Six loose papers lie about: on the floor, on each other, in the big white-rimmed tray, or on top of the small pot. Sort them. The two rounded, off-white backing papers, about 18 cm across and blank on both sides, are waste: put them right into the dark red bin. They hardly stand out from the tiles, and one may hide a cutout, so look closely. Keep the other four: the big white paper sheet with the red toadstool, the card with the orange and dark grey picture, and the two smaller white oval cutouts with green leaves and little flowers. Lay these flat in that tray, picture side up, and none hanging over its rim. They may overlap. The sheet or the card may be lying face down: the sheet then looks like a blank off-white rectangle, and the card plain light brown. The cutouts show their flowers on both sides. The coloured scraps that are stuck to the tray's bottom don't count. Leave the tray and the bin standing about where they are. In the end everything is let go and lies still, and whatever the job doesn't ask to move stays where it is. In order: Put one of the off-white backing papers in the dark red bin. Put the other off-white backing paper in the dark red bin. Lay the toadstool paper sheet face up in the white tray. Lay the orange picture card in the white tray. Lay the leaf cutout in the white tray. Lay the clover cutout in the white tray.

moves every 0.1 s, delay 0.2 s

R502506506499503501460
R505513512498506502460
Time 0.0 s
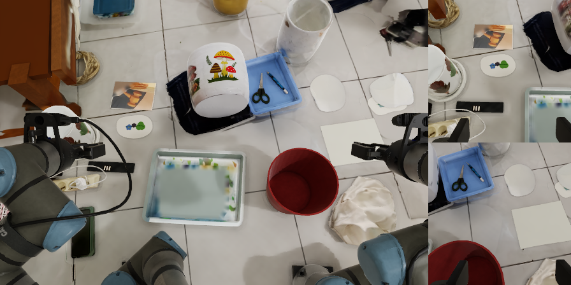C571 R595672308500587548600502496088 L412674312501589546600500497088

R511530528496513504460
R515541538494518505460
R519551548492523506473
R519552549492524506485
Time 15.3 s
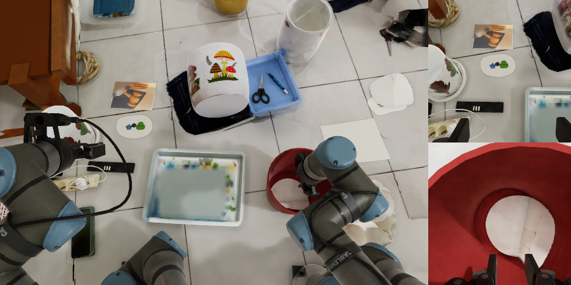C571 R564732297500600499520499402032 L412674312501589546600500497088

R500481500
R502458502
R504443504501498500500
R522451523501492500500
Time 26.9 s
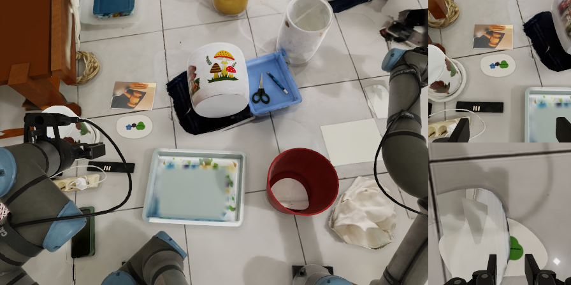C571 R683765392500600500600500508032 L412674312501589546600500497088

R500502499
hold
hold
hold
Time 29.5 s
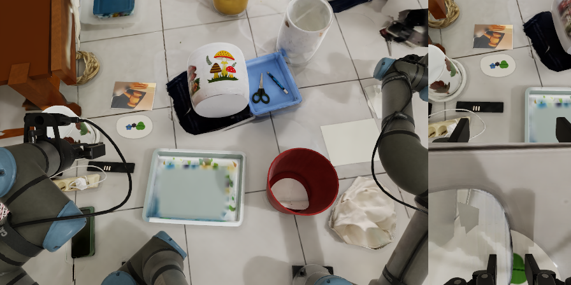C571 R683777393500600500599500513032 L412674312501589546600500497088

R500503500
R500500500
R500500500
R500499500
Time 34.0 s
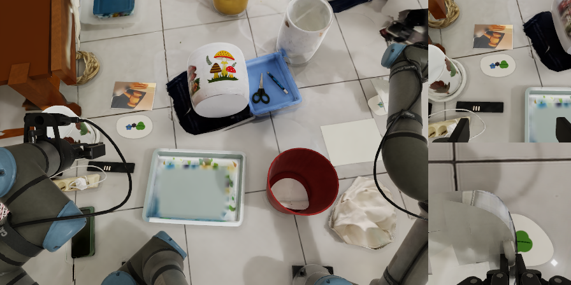C571 R677754391499600499599501513010 L412674312501589546600500497088

R483439500
R488457500
R492470501
R496486500
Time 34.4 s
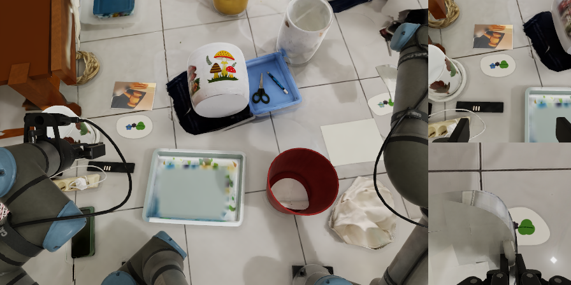C571 R671732390499600499599501513010 L412674312501589546600500497088

R497492501
R499497501
R499498501
hold
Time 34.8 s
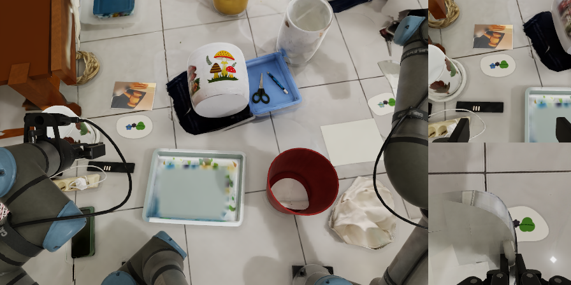C571 R670727390499600500599501513010 L412674312501589546600500497088

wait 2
R493497494500500499490
R487494488500500498490
R470488472500500495490
R459484462501500494490
R448480452501500493490
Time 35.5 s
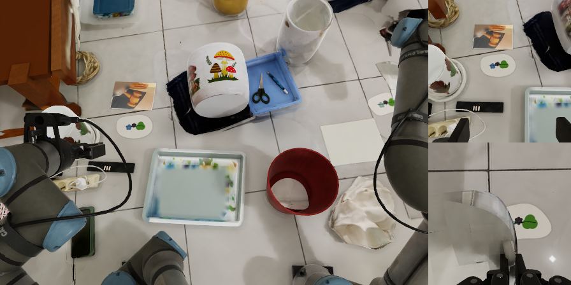C571 R666725387501600500599499513010 L412674312501589546600500497088

R448479452501500493490
R447480450501500493490
R447480450501500493490
R447480450501500493490
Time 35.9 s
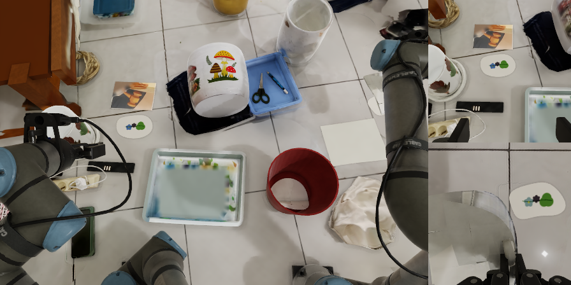C571 R649718371509600501599490513010 L412674312501589546600500497088

R446480450501500493490
R447480450501500493490
R446479450501500493490
R447481450500500492491
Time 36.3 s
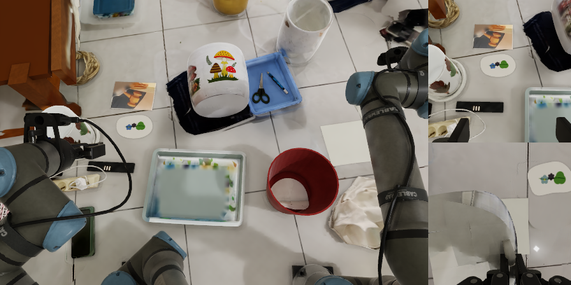C571 R630711352518598503597482513010 L412674312501589546600500497088

R446482450500500492490
R446485449500500493491
R445488449501500493491
R445494448501500493491
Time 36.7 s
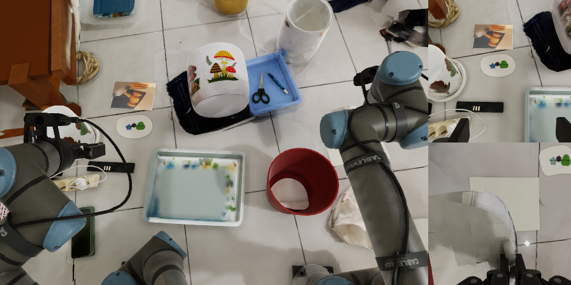C571 R611704333527596503595472513010 L412674312501589546600500497088

R445497449501500492491
R446501449501500493491
R446502450501500493491
R457520460500500495491
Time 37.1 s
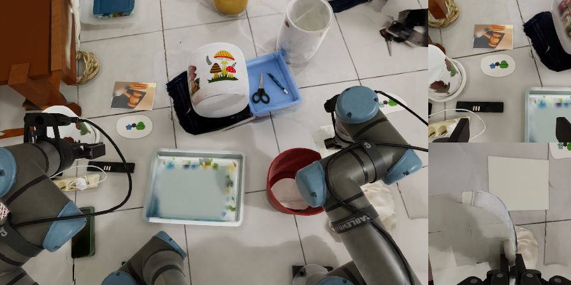C571 R592701314536593505592464512010 L412674312501589546600500497088

R468537472500500496491
R485552486
R492553494
R498555499
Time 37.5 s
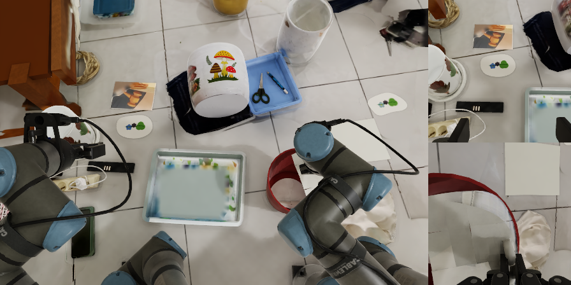C571 R578709300541591506590458512010 L412674312501589546600500497088

R497556500
R498553500
R498549499
R499540499
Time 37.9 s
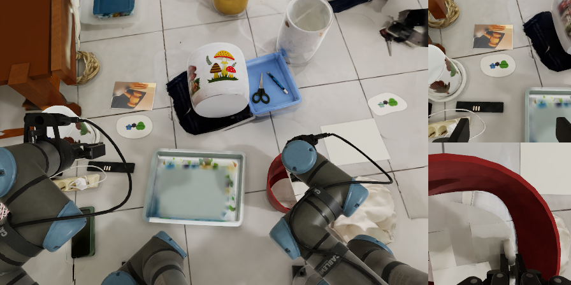C571 R576729299542591506590458512010 L412674312501589546600500497087

R499533499
R500522500
R500515499
R500507500
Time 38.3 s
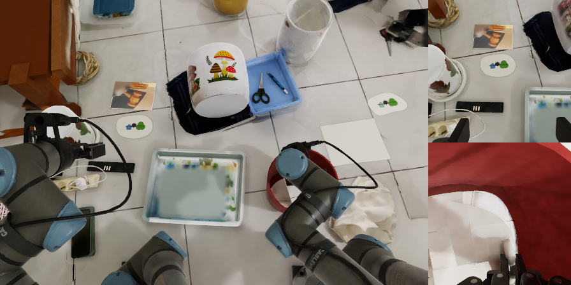C571 R575743299542591506590458512010 L412674312501589546600500497087

R500503499
hold
hold
hold
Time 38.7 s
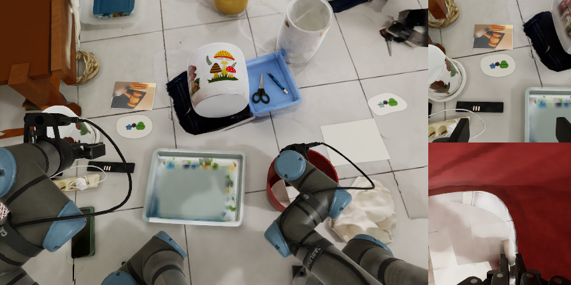C571 R575745299542591506590458512010 L412674312501589546600500497087

hold
R500501500500500500523
R500501500500500500523
R500501500500500500523
R500500500500500500514
hold
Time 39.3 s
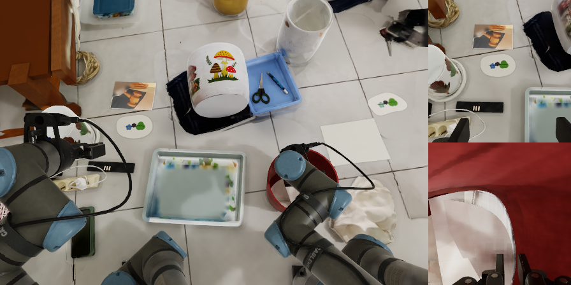C571 R575745299542591506590458512023 L412674312501589546600500497087

hold
hold
hold
hold
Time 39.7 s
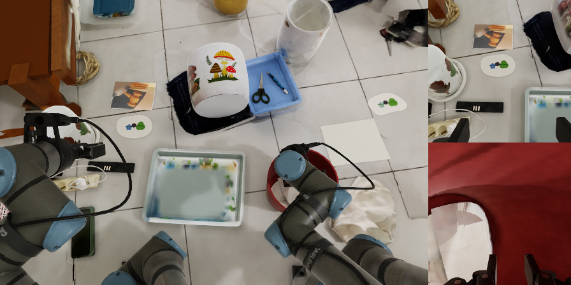C571 R575745299542591506590458512032 L412674312501589546600500497087

hold
hold
hold
hold
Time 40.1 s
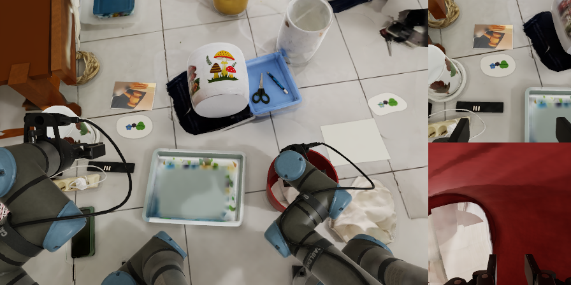C571 R575745299542591506590458512032 L412674312501589546600500497087

hold
R500491500
R500482500
R500458501
R500443500
R506430504
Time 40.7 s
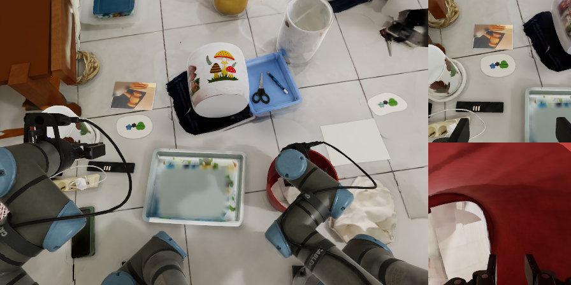C571 R575741299542591506590458512032 L412674312501589546600500497087

R513430507500500501500
R534451519500500504500
R551472527499500507500
R565498534499500508500
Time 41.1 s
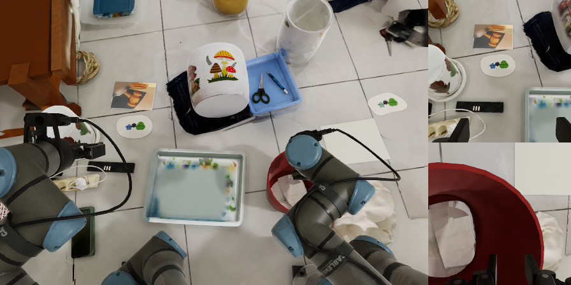C571 R578718301541591506590459512032 L412674312501589546600500497087

R565506535499500508500
R564519534499500508500
R562524533499500509500
R560530531499500508500
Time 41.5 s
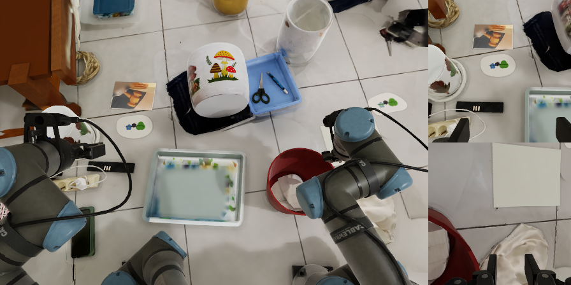C571 R600716313532595504594468513032 L412674312501589546600500497087

R560532531500500508500
R559534531499500508500
R559534531499500509500
R559534531499500508500
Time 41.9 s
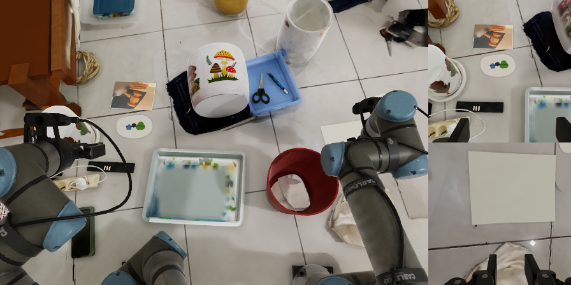C571 R621727325522598503597478513032 L412674312501589546600500497087

R560535531500500508500
R559535532499500508500
R559535531499500508500
R558537530499500508500
